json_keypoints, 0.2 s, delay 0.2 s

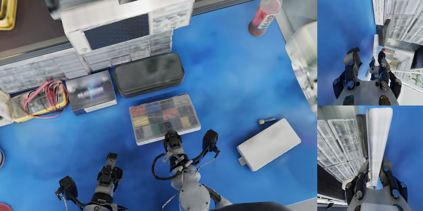R 397 -72 68, 94 1 -35, -35 -1 -94, 20. L 332 107 85, 80 -34 -50, 46 -19 87, 51. Camera 204 7 973, 28 -7 -96, -26 -97 0
{"right": {"points": [285.0, -72.3, 109.7, 404.3, -71.4, 86.2, 390.4, -71.7, 49.1]}, "left": {"points": [235.9, 148.3, 144.2, 347.8, 100.7, 115.2, 315.4, 114.0, 54.0]}}

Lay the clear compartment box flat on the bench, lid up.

{"right": {"points": [285.3, -72.3, 101.4, 401.3, -71.4, 69.0, 394.3, -71.6, 50.3]}, "left": {"points": [235.9, 148.2, 144.3, 347.8, 100.6, 115.1, 315.5, 114.0, 54.1]}}
